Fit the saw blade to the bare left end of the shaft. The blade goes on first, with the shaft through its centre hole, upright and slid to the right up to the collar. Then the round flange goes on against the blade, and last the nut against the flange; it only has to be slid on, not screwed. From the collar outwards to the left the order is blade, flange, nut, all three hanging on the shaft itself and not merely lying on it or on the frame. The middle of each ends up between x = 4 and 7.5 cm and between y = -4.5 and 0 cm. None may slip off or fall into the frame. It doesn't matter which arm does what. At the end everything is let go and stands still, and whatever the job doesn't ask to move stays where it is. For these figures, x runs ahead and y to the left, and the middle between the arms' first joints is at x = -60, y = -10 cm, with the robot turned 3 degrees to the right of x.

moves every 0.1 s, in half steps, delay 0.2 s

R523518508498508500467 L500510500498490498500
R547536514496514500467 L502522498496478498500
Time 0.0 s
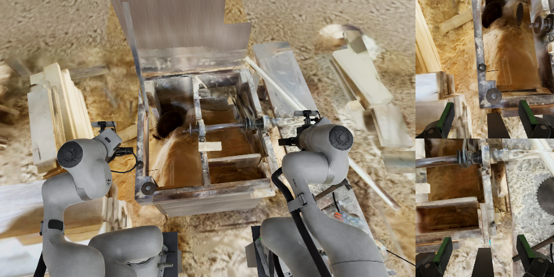C561 R593717369497590544600501506091e588668221 L413716356497589545600499508090e442669210

R562548522496516500471 L502528500496474498500
R535526515498508500481 L502516502500486500500
R531522511498508500491 L500514500500486498500
R543530512498514500500 L502520500498480496500
R560546520496518498500 L502528500496476498500
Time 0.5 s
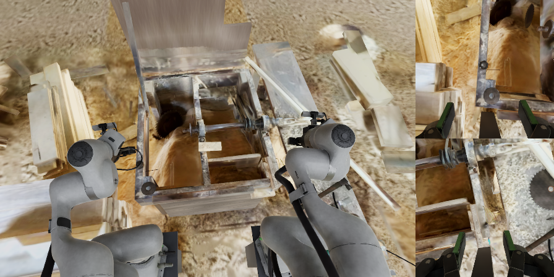C561 R603725372501591542600501496057e585663226 L414720355492590542597497523090e446668211

R535530517498510498500 L500516502498486500500
R531524515498508500500 L500514502498486500500
R543530512498514500500 L502518500498478496500
R563546518496518500500 L504528498496474498500
R535530515498510498500 L502516500498486500500
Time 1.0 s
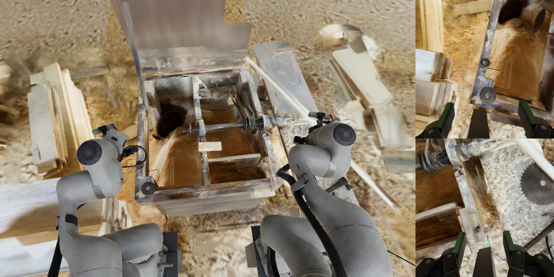C561 R615734375506592539598501482057e583657235 L414726355487592538590495542090e451667213

R533522515498508500500 L502514502498486498500
R543528512498512500500 L502520500498478496500
R562546520496516500500 L500528500496476498500
R535530517496510498500 L500516502498486500500
R531524513496510498500 L500514500498486498500
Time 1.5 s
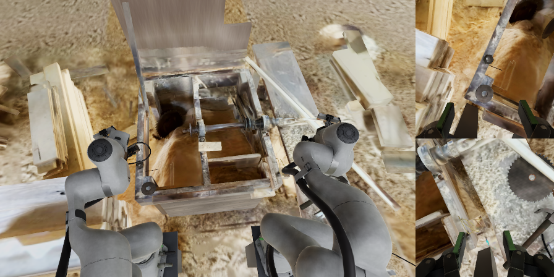C561 R627743379511593536595500470057e583650248 L415732355482593532581495559090e455665217

R543528512498514500500 L504520500498478496500
R563546518496516500500 L504528500496476498500
R537530517498510500500 L500516502498486500500
R531522515498510500500 L500514502498486498500
R541528510498514500500 L502520498498478496500
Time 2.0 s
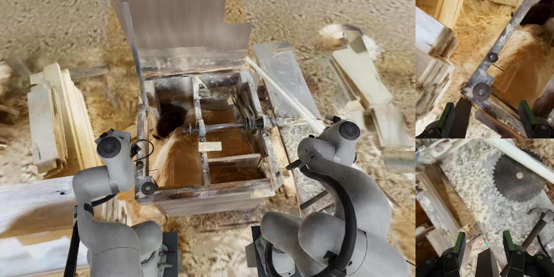C561 R638752383515594531592499460057e586645264 L415736354479594527571495570090e458663221

R561546518494516497500 L504528498496476498500
R537532517496508498500 L502516502498486500500
R533522515498510500500 L502514502498486498500
R541526510498514500500 L502520500498478498500
R559546517496516500500 L502528498496476498500
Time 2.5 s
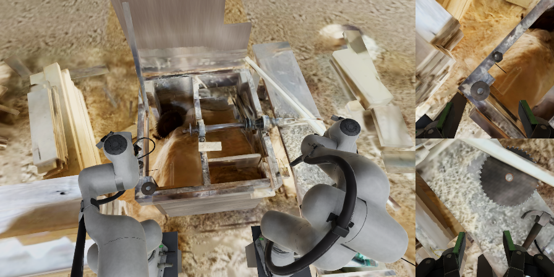C561 R647759386518594527586498450057e590643279 L416741354478595522557494582090e461661225

R536532519498510500500 L502514502498486500500
R533524515498510500500 L502512502498486498500
R541526510498514500500 L502518500498478498500
R559546515494516499500 L502528498496474500500
R539532518496508500500 L502516502498486500500
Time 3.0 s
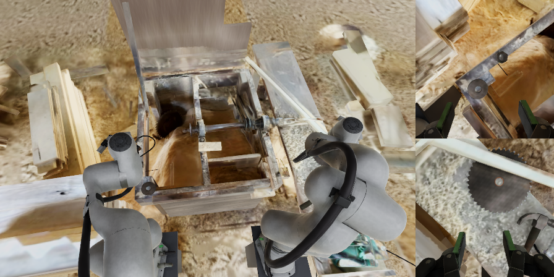C561 R659767389521595522579497439057e595644291 L416747353476596515541496591090e463659230

R533524517498508500500 L504514502498486500500
R541526512498514500500 L502520498498478498500
R559546515496518500500 L502528496496476500500
R539532516498510500500 L502514500498486500500
R533526515498508500500 L504514500498486502500
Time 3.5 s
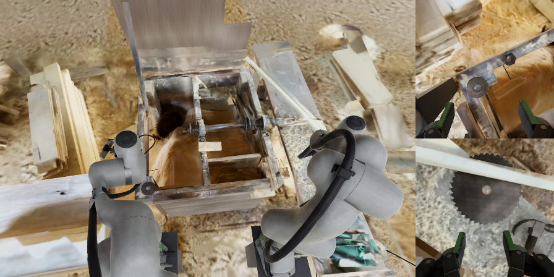C561 R671777393524596516571494430057e600648305 L417752352474596508523498597090e465657236

R539528512498512500500 L504520498498478500500
R559546517494516499500 L504528498496476500500
R537532515496510500500 L500514502498486500500e516498524
R531528515498508500500 L502514500498484502500e516500520
R533534509498512502500 L504522496498478502500
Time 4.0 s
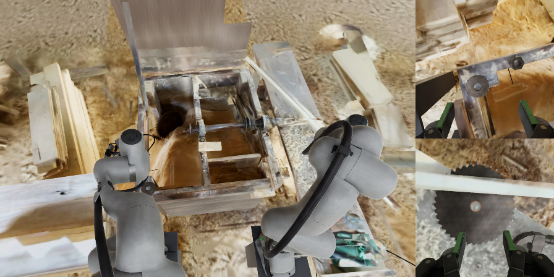C561 R682786397526596511564492423057e606655318 L417757352473596502508500600090e467655242

R549552513496512500500 L505528494498476502500
R539564514498508500500 L504528498498474502500
R521562510 L504530496498472504500
R512554503 L506526499496476502500
R510528503 L504528496496474504500
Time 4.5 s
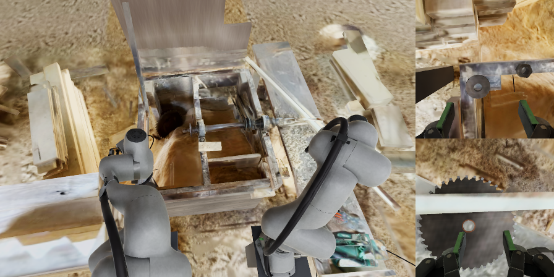C561 R690798399526596508557491419057e611663327 L418764350472596494484502599090e470654249

R502504502 L505532492495466506500
R498494502 L507540491495464508500
L507538493495464508500
L505538490493464507500
L507538489493464509500
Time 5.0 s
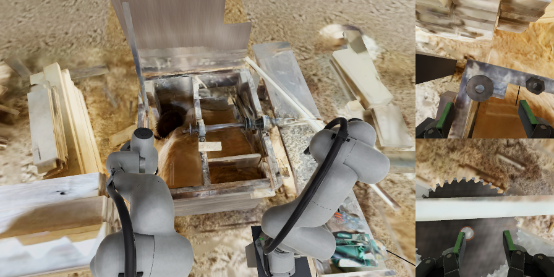C561 R691801399526596508558491419057e614666330 L419773348471594482455504589090e470652260

L507538491493464509500
L507538491493466511500
L505538490493466509500
L505538490493464509500
L505536490495468510500
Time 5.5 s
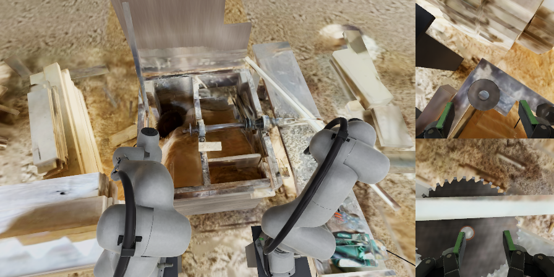C561 R691802399526596508558491419057e614666330 L421783344472590466428503569090e468651274

L507530495495474508500e496506548
L507524495495478508500
L504514496498488504500
L502510500498492502500
L502510496498488502500
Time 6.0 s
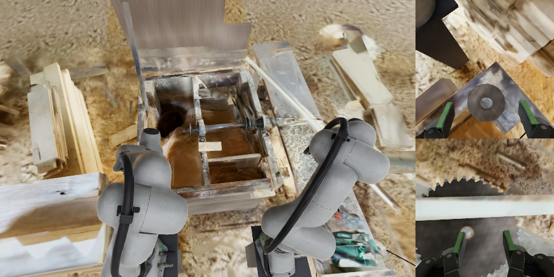C561 R691802399526596508558491419057e614666330 L422790342475587457414500551090e466651286

L502514496498486504500
L504514498498488504500
L504514496498488504500
L502512496498490504500
L500506500e517510508
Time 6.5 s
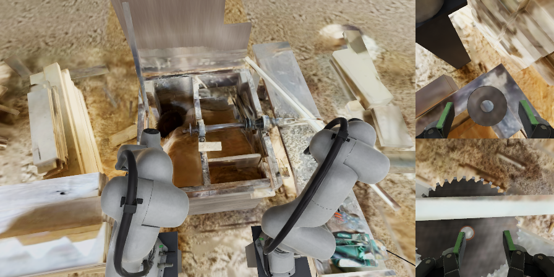C561 R691802399526596508558491419057e614666330 L423793340478585453409498541090e467653290

Le514508501
hold
hold
hold
hold
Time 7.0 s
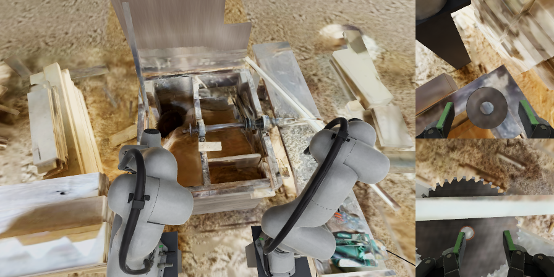C561 R691802399526596508558491419057e614667331 L423794340478585452408498539090e470656293

R500520498500498500500 L500518502496500502500
R498540498500494500500 L500534504489500505500
R500534500 L498530504491500505500
R500526500500496498500 L499524506493500505500
R500518500 L504522502494498503500
R498526498500496500500 L498526504494498503500
R500524500 L497522506496500504500
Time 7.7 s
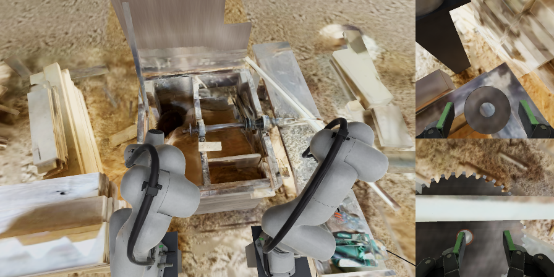C561 R690809398526596508561491421057e616670333 L423801341475580446408497539090e474661299

R502512500 L502514502e519520512
R500508500 L500514500e517518508
R498506502 L498510500
R500508502 L498510500
R502506502 L500510502
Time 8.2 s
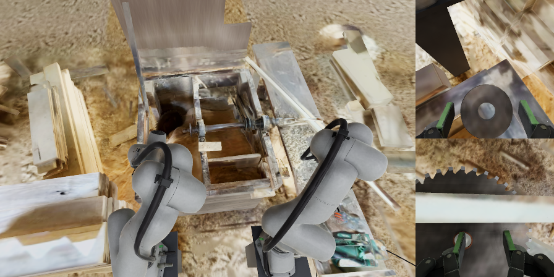C561 R690814398525596509562491422057e618672334 L423805341474579444408496539090e478666304

R502506500 L498510502
R500506500 L498506502
R500504500
R500506502
R500504500
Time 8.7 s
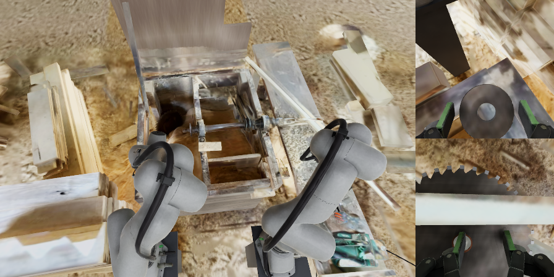C561 R691815398525596509562491422057e618673335 L423806341474579444408497539090e479667305

R500504500
R500504500
R500504500
R500504500
R500504500
R500504500
R500504500
R500504500
R500504500
R500504500
R500504500
R498504500
R496502500 L500500500500500500460
R492500499 L500500500500500500460
R486500501 L500500500500500500460
R482500500 L500500500500500500460
R478500502500492500500 L498484500500500500460
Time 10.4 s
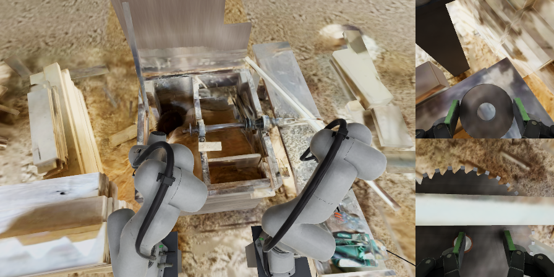C561 R690815399526596509562491422057e618673335 L423806341474579444408496539078e479667304

R480500502500484500500 L496468500500500500460
R480500500500482500500 L496444502
R478500500500482502500 L498434504
R474500500500482502500 L495430508
R474502500500482500500 L495428510e491478463
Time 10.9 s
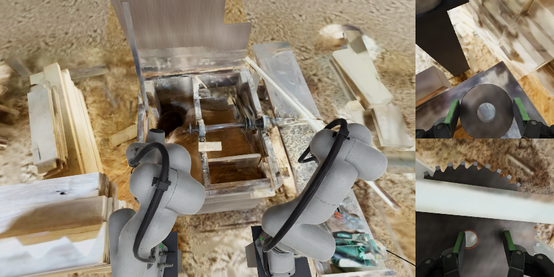C561 R686815400525596513571491430057e618672334 L422798342474579445408497539077e477663300

R476502500498482500500 L497454506e502492476
R476500500498482500500 L500482500
R474502498498482502500 L498502496
R476502496500482502500
R476502496500482502500
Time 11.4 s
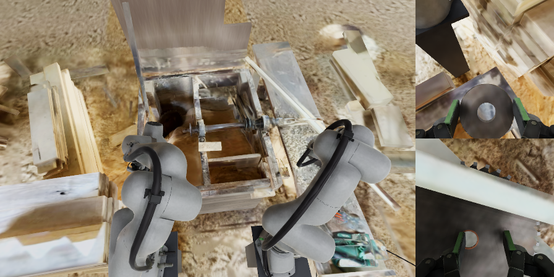C561 R681815401523596516582491443057e620671332 L421789344473579445408496539077e475659295

R476502496500480502500
R472502495500480500500
R474502494500482500500
R474502494498482502500
R475502492498482502500
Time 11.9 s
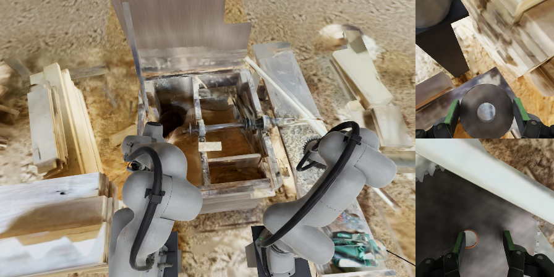C561 R677815401520596520590491457057e622670329 L421789344474579445408496539077e475660295

R475502488498490502500
R475502486
R473502485
R475502486
R477502484
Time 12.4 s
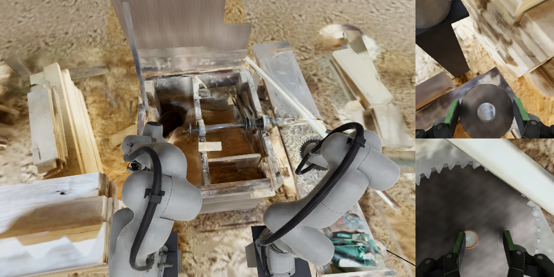C561 R672815400517596522593492465057e622668327 L421789344474579445408496539077e475660295

R475502484
R475502484
R475502484
R477502484
R477502484
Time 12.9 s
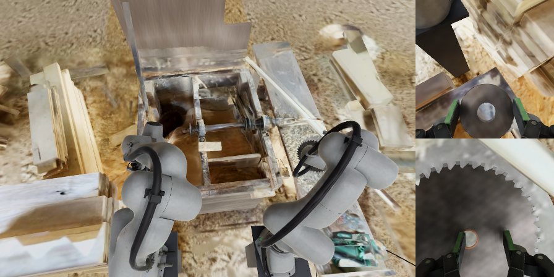C561 R667815397517596522593491465057e620667327 L421789344474579444408496539077e475659295

R475502484
R473502484
R475502484
R475502484
R477502484
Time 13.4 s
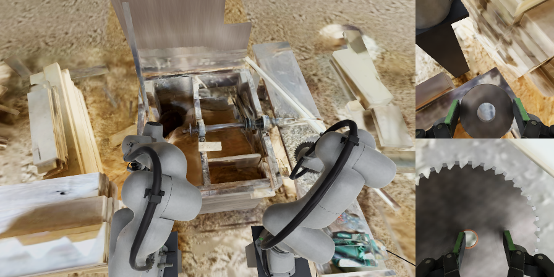C561 R663815395517596522593491465057e617665327 L421789344474579444408496539077e475659295

R475502484
R475502484
R475502484
R475502484
R475502484
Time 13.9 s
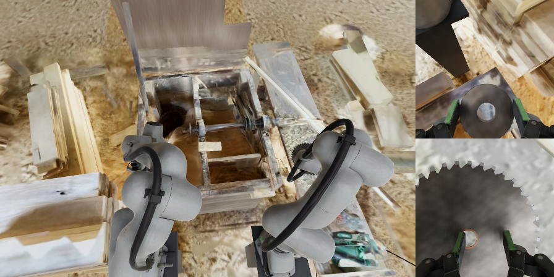C561 R658815392517596522593491465057e614664327 L421789344474579444408496539077e475659295

R475502484
R475502484
R475502484
R475502484
R475502484
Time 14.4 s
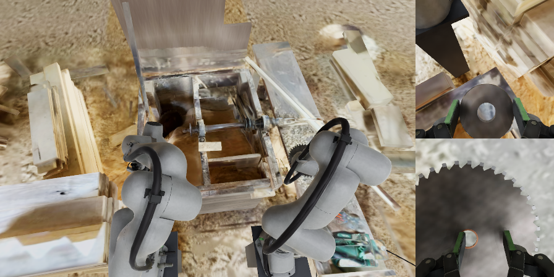C561 R654815390517596522593491465057e611663327 L421789344474579444408496539077e475659295

R475502484
R475502484
R475502484
R475502484
R475502484
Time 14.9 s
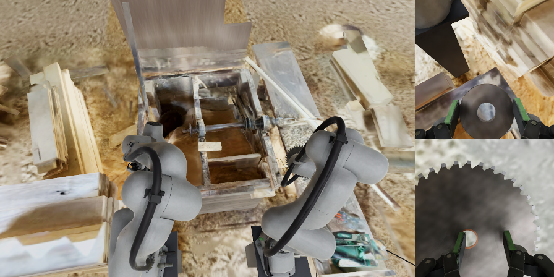C561 R649815388517596522593491465057e608662327 L421789344474579444408496539077e475659295

R475502484
R475502484
R483502486
R485502487
R483500486
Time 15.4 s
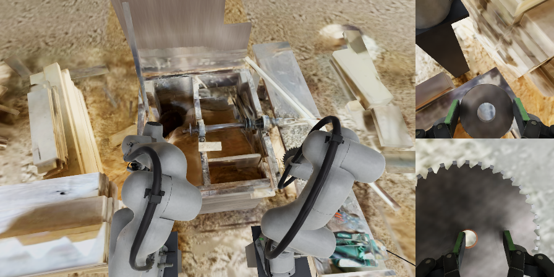C561 R645815386517596522593491465057e606661327 L421789344474579444408496539077e475659295

R481500486
R481502488
R485502489
R483500488
R485502489
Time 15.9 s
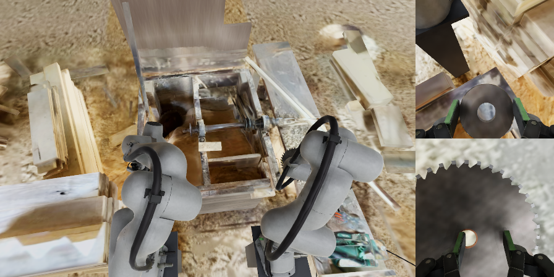C561 R642815384517596522593491465057e604660327 L421789344474579444408496539077e475659295

R491502491
R497500494
R497500494
R497500494
R497500494
R497500494
R496500496
R496500498
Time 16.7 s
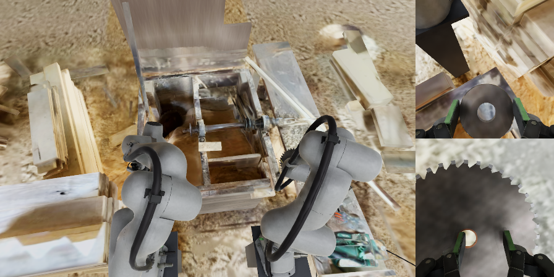C561 R641815383517596522593491465057e603660327 L421789344474579444408496539077e475659295

hold
hold
R500480500 L504494524509508491490
R504458502 L506490547520516482490
R495452514492510495500 L507488557526518478490
R486468519485518491500 L506492549524518480490
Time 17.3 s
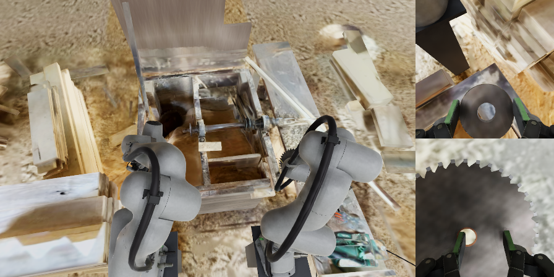C561 R641812383517596521593491465057e599659326 L422788349476584452410499544077e473658294

R478488524489514491500e414502522 L503496528513510491490
R479490528487518487500e409512526 L505494531513510489490e489492489
R490492519481524486500 L506492547520516484490
R477492530477524484500 L509488559526518478490
R473494534479524484500 L507492551524516480490
